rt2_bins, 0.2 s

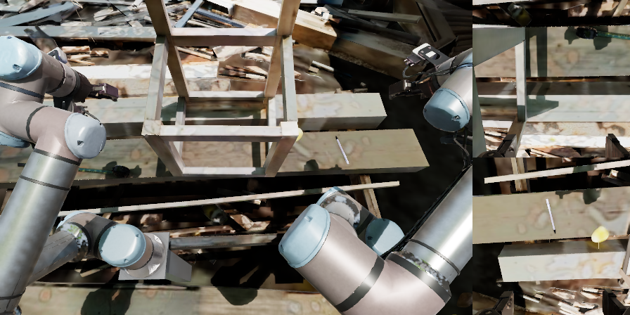R 373 -456 1158, 46 0 -89, 4 100 1, 88. L 376 438 1173, 47 0 -88, 0 100 0, 88. Camera -150 37 1768, 47 1 -88, -1 -100 -2

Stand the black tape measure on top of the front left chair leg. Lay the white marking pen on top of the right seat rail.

0 132 128 110 128 131 130 3 128 142 118 126 131 138 0
